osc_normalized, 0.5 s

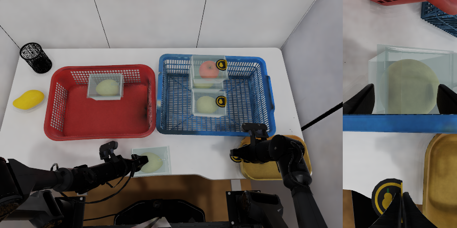R 155 -284 128, 18 18 -97, 1 -98 -19, 1. L 152 63 65, 36 -62 -69, 4 -73 68, 62. Camera -21 -21 902, 39 -4 -92, -3 -100 3

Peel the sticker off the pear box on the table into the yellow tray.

[-0.012, -0.331, -0.071, -0.047, 0.037, -0.004, 1.00, 0.000, 0.000, 0.000, 0.000, 0.000, 0.000, -0.22]
